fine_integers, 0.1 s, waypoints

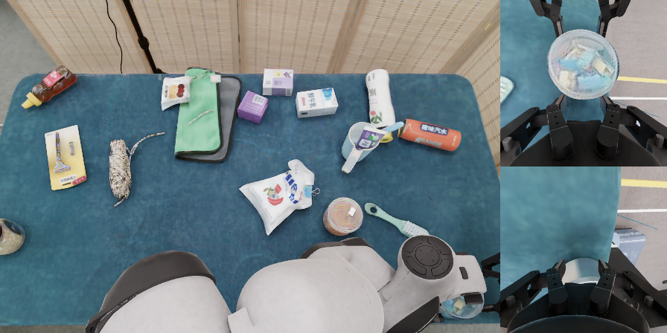R 230 -556 39, -16 35 -92, -98 2 17, 55. L 229 -436 38, -16 -42 -89, -98 2 17, 55. Camera 233 -33 834, 37 0 -93, -1 -100 0
23030,-55615,3941,-20388,21386,5593,5515,22947,-43559,3783,19303,-18881,2539,5476

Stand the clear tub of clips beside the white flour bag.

22940,-54886,3965,-20421,21451,5528,5518,22998,-44225,3763,19362,-18918,2550,5472
